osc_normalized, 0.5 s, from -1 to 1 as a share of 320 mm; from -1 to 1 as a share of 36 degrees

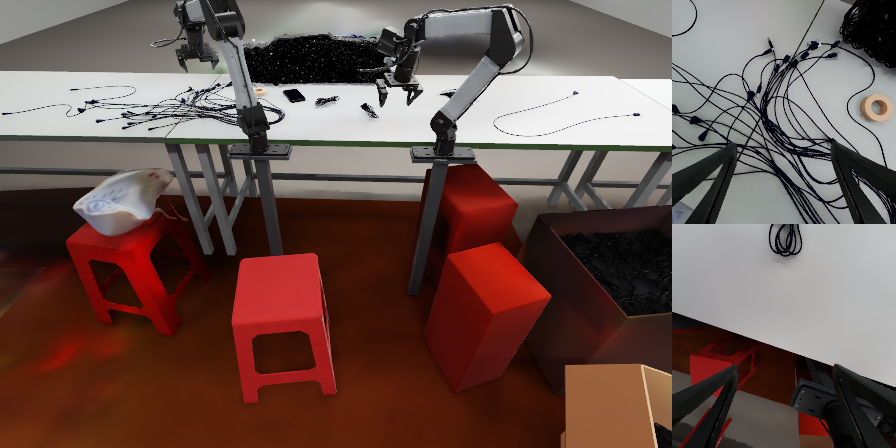R 121 -147 134, 20 14 -97, 33 -94 -7, 98. L 365 607 167, 46 27 -84, 47 -88 -2, 98. Camera -1057 -5 598, 76 4 -65, 5 -100 -1

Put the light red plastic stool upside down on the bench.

[-0.260, 0.191, -0.260, 0.063, 0.107, 0.050, -1.00, 0.088, 0.341, -0.208, 0.106, -0.171, 0.342, -1.00]
